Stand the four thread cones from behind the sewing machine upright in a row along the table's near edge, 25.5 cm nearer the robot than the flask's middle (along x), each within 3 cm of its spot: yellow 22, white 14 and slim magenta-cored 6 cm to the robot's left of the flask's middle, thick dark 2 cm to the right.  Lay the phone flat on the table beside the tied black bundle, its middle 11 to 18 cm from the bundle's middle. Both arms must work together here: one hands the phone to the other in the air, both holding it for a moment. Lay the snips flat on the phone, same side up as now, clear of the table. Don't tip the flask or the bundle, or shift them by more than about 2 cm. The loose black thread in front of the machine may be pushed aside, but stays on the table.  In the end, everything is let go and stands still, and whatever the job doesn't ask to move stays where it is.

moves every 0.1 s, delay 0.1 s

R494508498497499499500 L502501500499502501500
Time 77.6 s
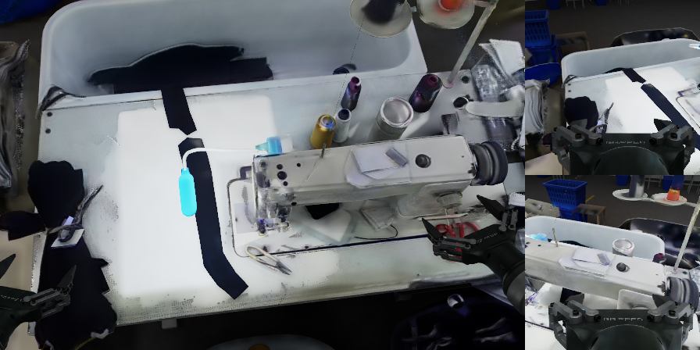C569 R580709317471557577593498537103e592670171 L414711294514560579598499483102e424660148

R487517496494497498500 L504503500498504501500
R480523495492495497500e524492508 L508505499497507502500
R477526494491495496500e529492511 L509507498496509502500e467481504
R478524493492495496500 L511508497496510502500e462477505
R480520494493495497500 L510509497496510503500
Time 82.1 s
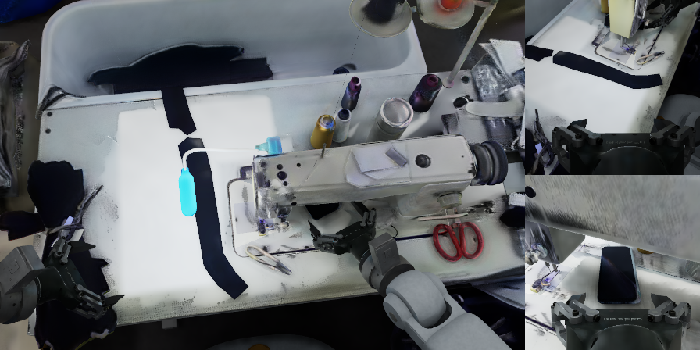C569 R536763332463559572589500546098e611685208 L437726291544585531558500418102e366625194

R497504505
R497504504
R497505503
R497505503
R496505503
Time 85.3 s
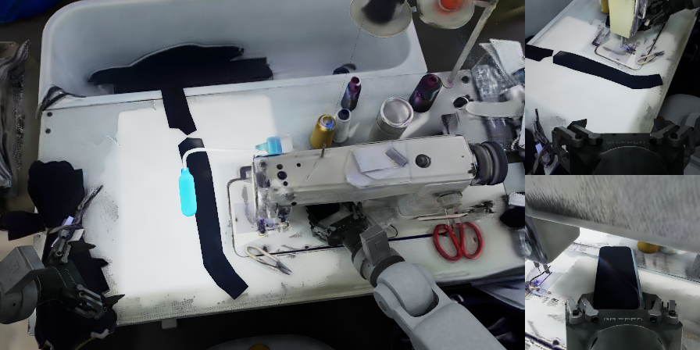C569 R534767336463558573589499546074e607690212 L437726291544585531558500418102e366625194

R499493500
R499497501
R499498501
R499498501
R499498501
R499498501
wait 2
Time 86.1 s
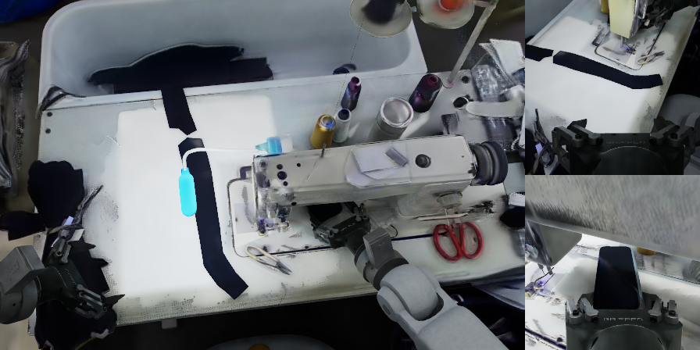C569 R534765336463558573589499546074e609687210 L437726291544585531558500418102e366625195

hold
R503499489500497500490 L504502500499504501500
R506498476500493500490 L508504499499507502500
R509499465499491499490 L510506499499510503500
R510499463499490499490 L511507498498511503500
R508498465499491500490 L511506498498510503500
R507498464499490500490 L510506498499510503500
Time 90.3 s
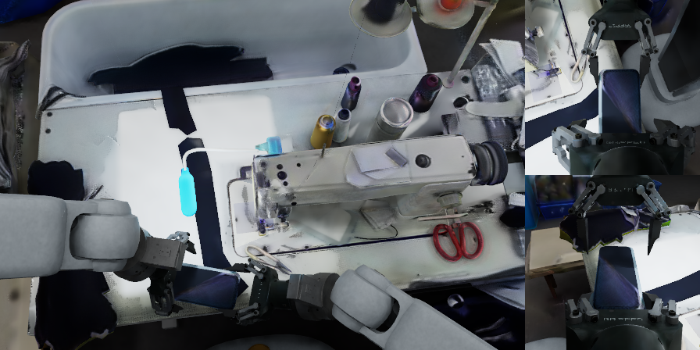C569 R480751287420558515518500598074e611690223 L468744288529595494482499402102e383609278

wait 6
L502507498500501500491
L504512497500501500491
L503514495500500500493
L503511497
L502506498e510496510
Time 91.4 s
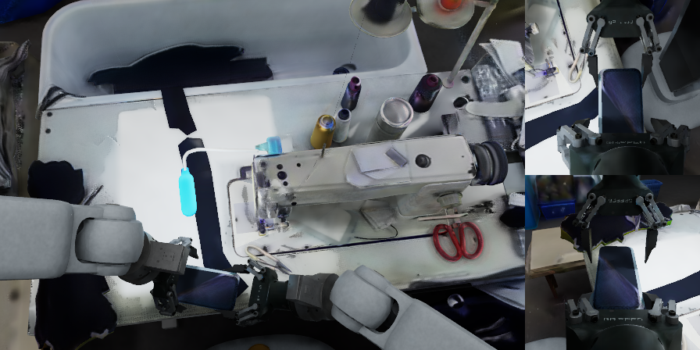C569 R480751287420558515518500598074e611690223 L469748287529595494482500402094e385611280

L502504500e512493512
L500505500
L500506499
L501507498
L502507498e509500509
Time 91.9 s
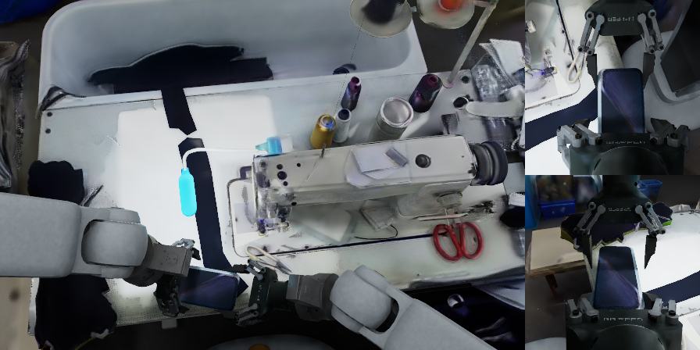C569 R480751287420558515518500598074e611690223 L470751287529596495482500402093e388610283

L502505498e511498509
L500503499500501501460
L500501500500500501460
L500500500500500500467
L500500500500500500478
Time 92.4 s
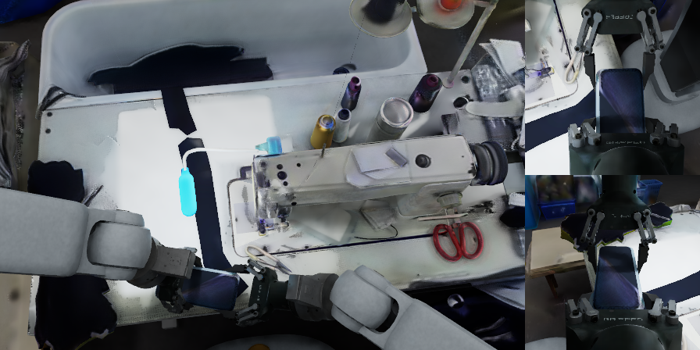C569 R480751287420558515518500598074e611690223 L471753287529596494482500402073e391610286

L500500500500500500478
L500500500500500500478
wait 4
R501500500500500500524
R501500500500500500524
R500500500500500499520
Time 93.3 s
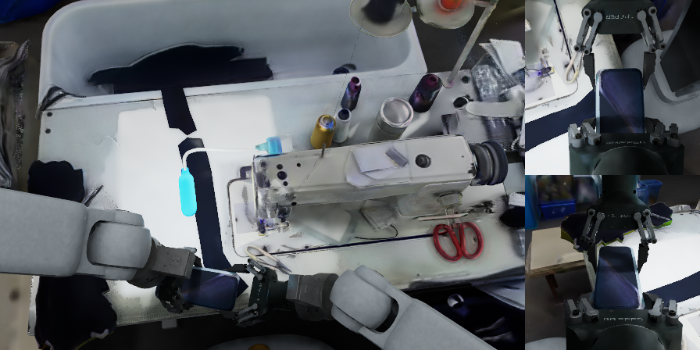C569 R480751287420558515518500598090e611690223 L471753287529596494482500402073e391610286

R501501500500500499506
hold
hold
hold
R510494499 L492502506500502500490
R520487497 L485504512500504500490
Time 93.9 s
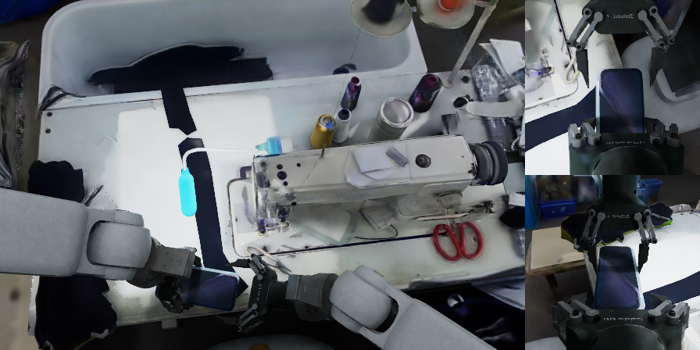C569 R481750287421559515518500598096e612689223 L470753287529595494480500402073e391610286

R525490496499504496500 L475507520500505501490
R524496496497507493500 L471508524500505500490
R514498495497505496500 L478506519500503501490
R510501498498505496500 L478506519501503501490
R511506499498508493500 L476506520500506500490
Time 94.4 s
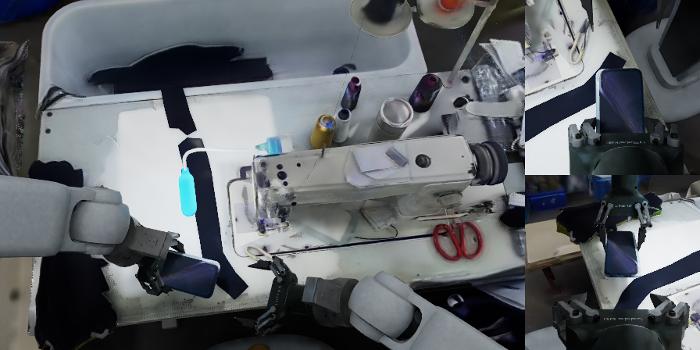C569 R490748286426565519525501597096e617684219 L460756295529595491473499404073e391608285

R506503498499505495500 L479506517500503501490
R504502498498504497500 L479506519501503501490
R508507500498506495500 L476506518500506500490
R504504499498505497500 L479506515500504501490
R503503499498504497500 L480506517500503501490
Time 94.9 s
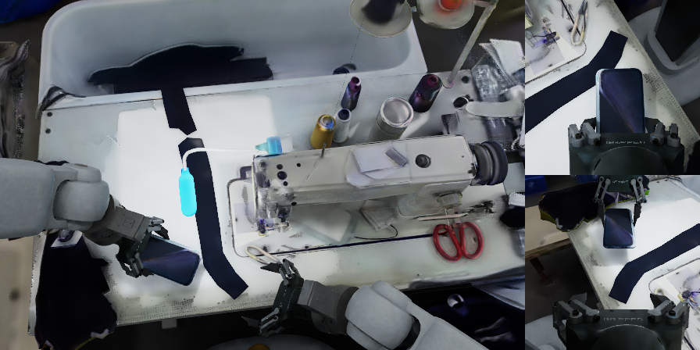C569 R495751286435572524535500594096e616684216 L450758303528596489465500407073e391608285

R506505502498505496500 L477507517500505500490e498507500
R504503502499504497500 L479506515501503501490e497506498
R505504503499504498500 L480508515500503500490
R507507505499505497500 L479511518499505499490
R505506503499504497500 L481509516
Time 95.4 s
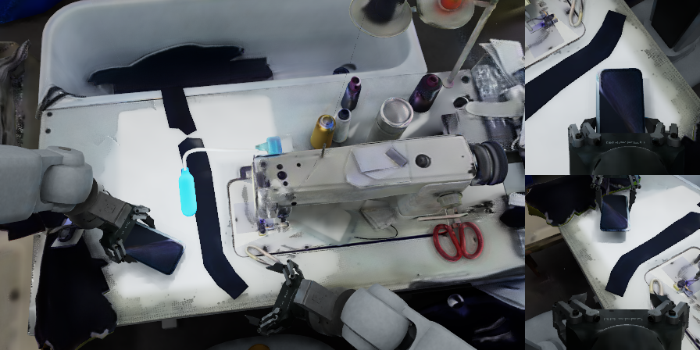C569 R497753287440576527542500591096e612686212 L441762310527595486457499410073e391610286

R508508507499504497487e472510469 L485510513
R513511514498505496487e434520444 L487515510
R514514520497508500471e450516466 L488516508
R516515529499506502478 L494512505
R514513521500503500485 L499507502
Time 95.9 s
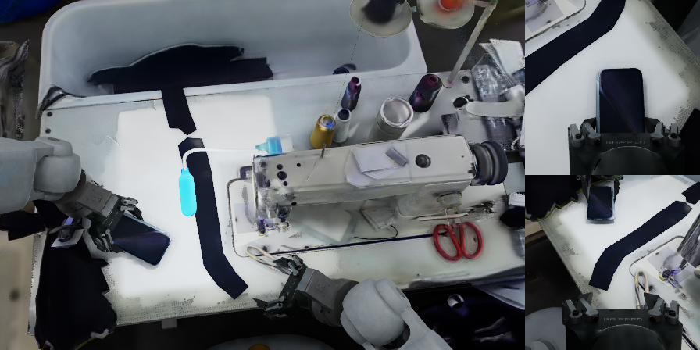C569 R502758294444577530548500588074e596691199 L434768315526595486456499410073e392615288

R511510520501502500484 L500503501501500500517
R509509519500501502488e487508503 L500502501501500500517e506497505
R508507514500501501491e485507499 L500490500500500500514e503488502
R503503506 L499477498499500501505
L498467500
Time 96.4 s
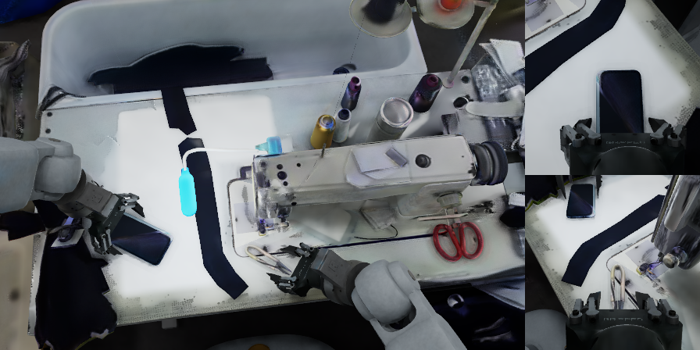C569 R507762303445577533550499587054e592694201 L434767316526596487456500410088e393613288

L497465495500499499500
L497473495
Re489502494 L493475492499497499500
Re487502493 L488471489499495499500
L488477492499496499500
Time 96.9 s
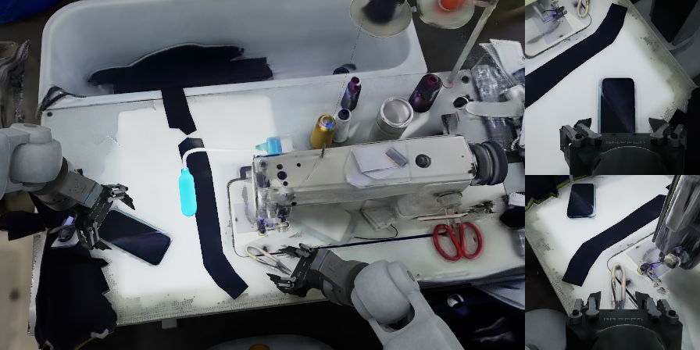C569 R507762303444577532550499587053e591694200 L431751315528595488459500409089e388603281

L488479490499496498500
L483476487499494497500e477490467
L486482490499495498500e481494473
Re490502495 L487483489499495498500
Re489502495 L483478488499493498500
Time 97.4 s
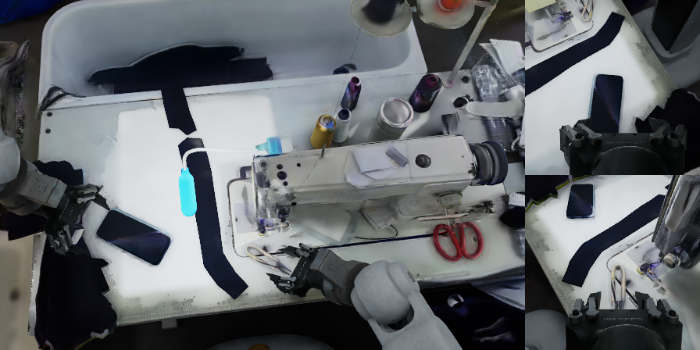C569 R507762303445577533550499587053e589694199 L424741310532594489468500405089e379597267

L479477487499492497500
L482478487499493497500
L483479488499493497500
L485480489499494498500
L485482490500494498500
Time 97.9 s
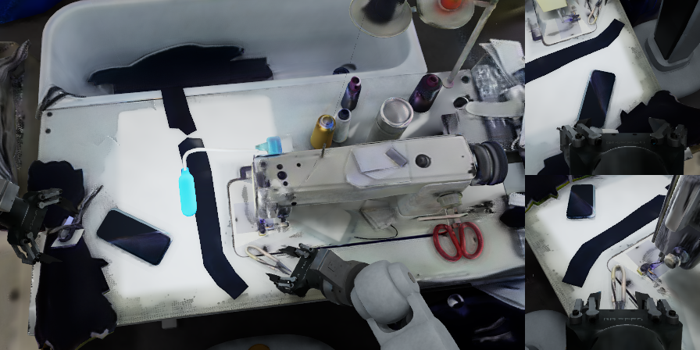C569 R507762303444576533550500587053e587695198 L414730305537593492480500402089e371594250

L486482491500494498500e488506464
Re493501497 L487484490499495498500
Re493501497 L490486493499496498500
L493491495500497499500
L493493496500497499500
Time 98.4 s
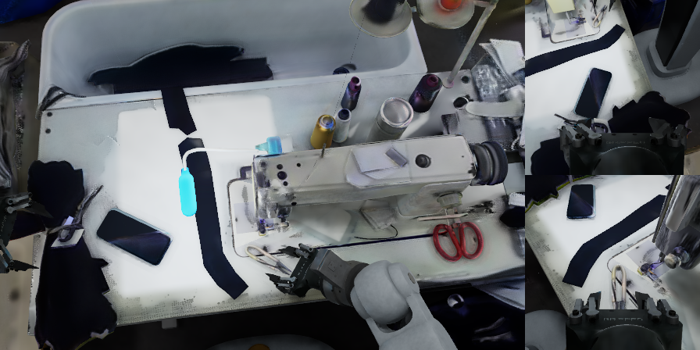C569 R507762303444576532550500587053e585695197 L407722301540591495488500401089e366596235

L494493495
L495494496500498499500
L496495497
L498498497
L499497498499499499500
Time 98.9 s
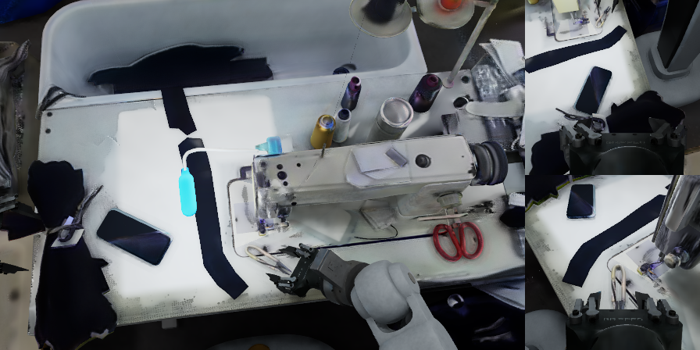C569 R507762303444577532550500587053e585695197 L404719300541591497492500400089e365597229

L498496497
L496496497500498499500
L496496497
L498498497
Re495501498
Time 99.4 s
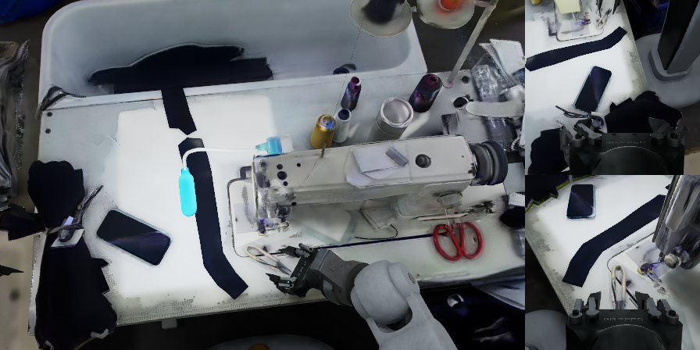C569 R507762303444577532550500587053e585695197 L403717299542591497494500400089e365597227

Re495501498
hold
hold
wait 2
R496504504
R490509507500498500500
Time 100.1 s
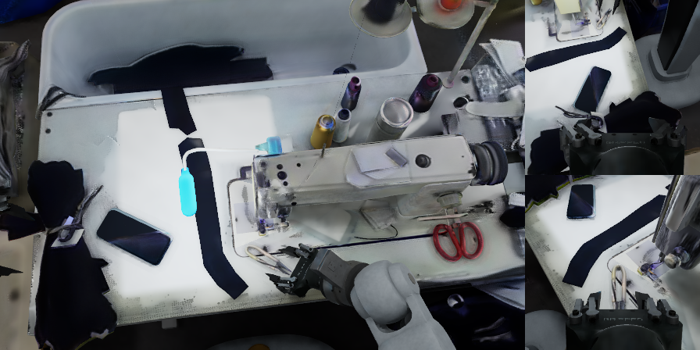C569 R507762303444577532550500587053e584695197 L403717298542590497494500400089e365596227

R487511509500498500494
R489511508500498500494
R493510504500499500495
R497509503
R499505501500500500461
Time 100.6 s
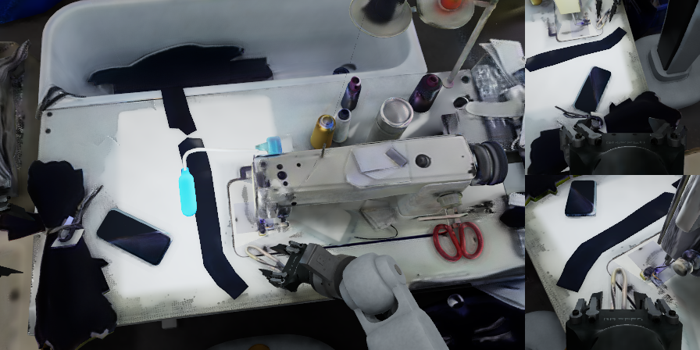C569 R503767306444577531548500588048e582698202 L403717298543590497494500400089e365596227

R499501501500500500461
R500501500500500500472
R500501500500500500487
R500501500500500500487
R500501500500500500487
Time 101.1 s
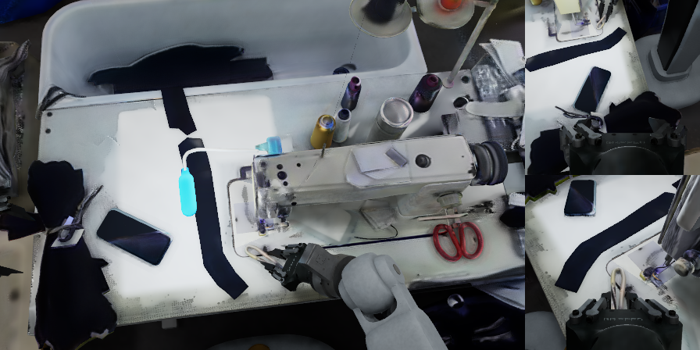C569 R502768306443576531548499588023e582698202 L403717298543590497494500400089e365596227

R502495499
R504488498
R504482497
R504481499
R502488499
R501494501
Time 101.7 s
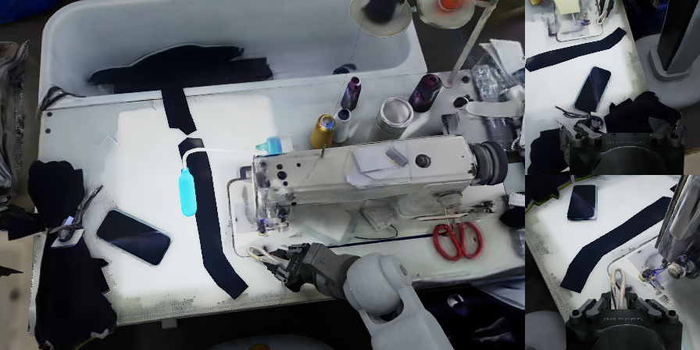C569 R504762305444576531548500588023e583697201 L403717298543590497494500400089e365596227

R500498500
R500498500
R500498500
R500498500
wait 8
R496497497501499502490
R492495494502497505490
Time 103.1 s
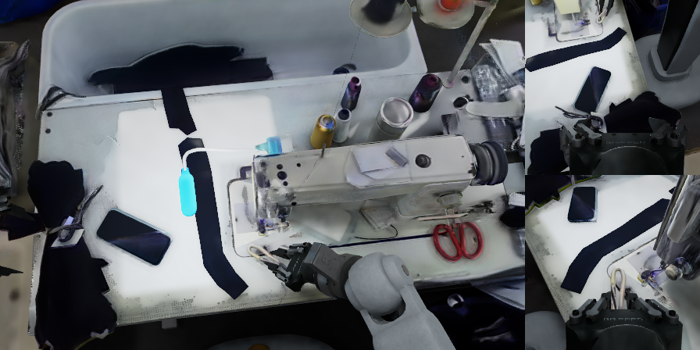C569 R504761305443576531547500588023e583697200 L403717298543590497494500400089e365596227

R488494490503496507490
R489495489503496507490
R493498492502498504490
R495499495502498503490
R493497495502498504490e511496500
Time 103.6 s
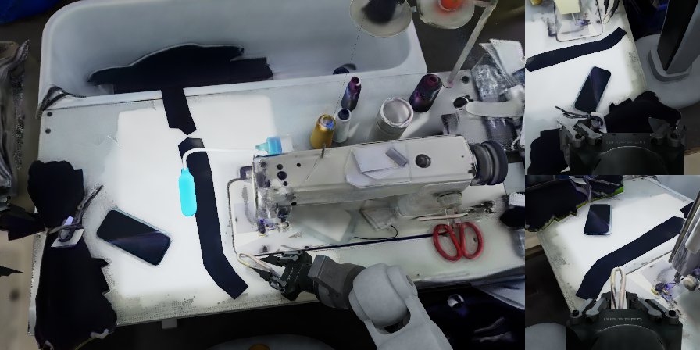C569 R498758301433568531542500591023e584695197 L403717298543590497494500400089e365596227

R494498494502498504490e513496500
R495500494502498503490
R497501496
R497500497501499501490
R496499497501498502490e508498503
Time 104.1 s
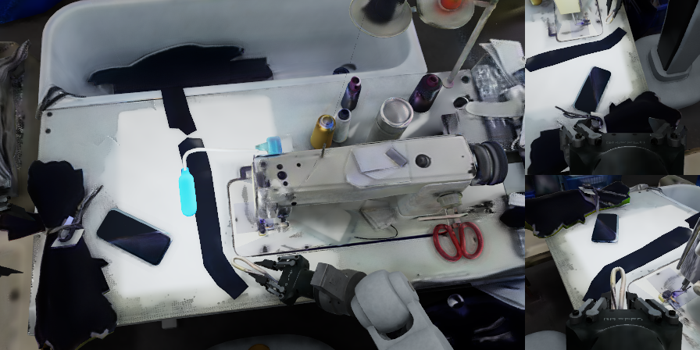C569 R496757298429563531539500592023e588693196 L403717298543590497494500400089e365596227

R495499496501498503490e510497503
R496500497501499502490
R497499498
hold
hold
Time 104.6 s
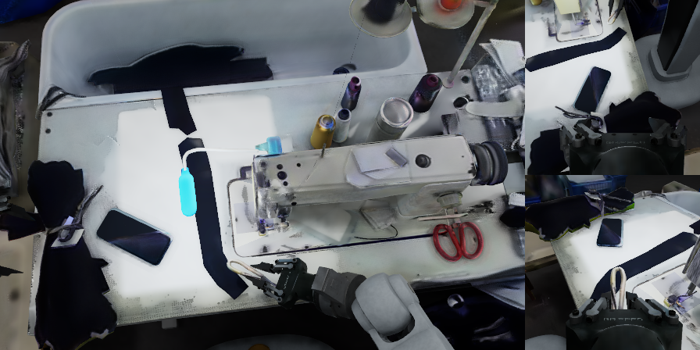C569 R494756297426561530537500593023e590693197 L403717298543590497494500400089e365596227

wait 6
R496498502501499501490e501501503
R487490506503498503490e505503509
R477481510505498505490e511505519
R467473511506497506490e517506529
R460467509507495507490e520506538
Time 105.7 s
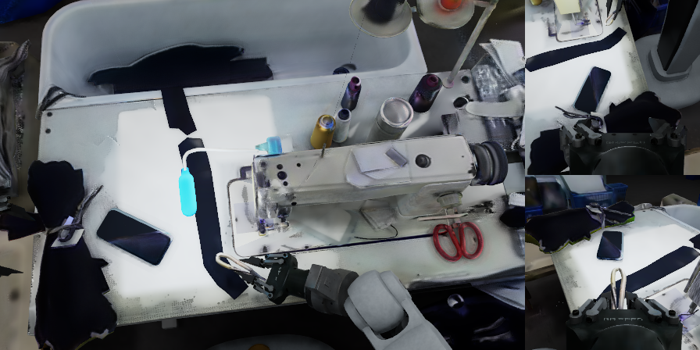C569 R485749300422553531536498593023e594694204 L403717298543590497494500400089e365596227

R458465506507494508490e523505545
R460468500505494507490e525501550
R465474493503494506490e527497554
R474482488502495504490e528491555
R485494486500496501490e529486555
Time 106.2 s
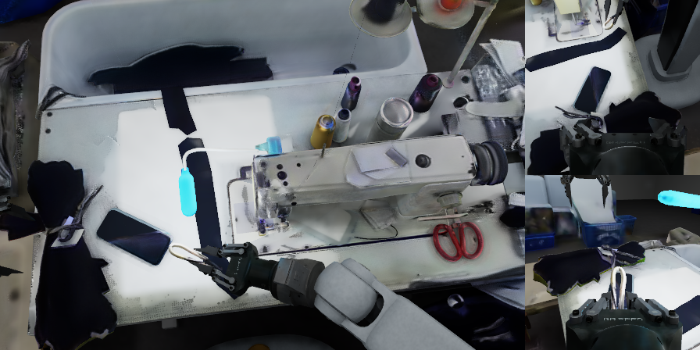C569 R466734300413540529530496595023e605693227 L403717298543590497494500400089e365596227

R496505485498497498490e528481553
R508514487497499495490e526477550
R519523489496501492490e525474544
R527528493496502490490e523472539
R533531496496503489490e520472532
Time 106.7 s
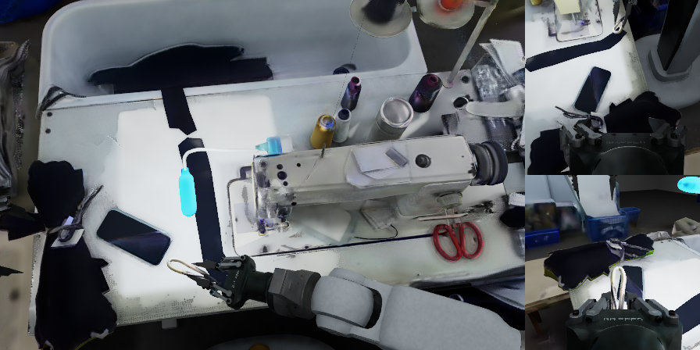C569 R471741294417549527531500595023e617683249 L403717298543590497494500400089e365596227

R536529499497504490490e517474525
R535526500498504491490e514477519
R529519502498504492490e510482513
R518511502499502495490e506489508
R507503501e503495503
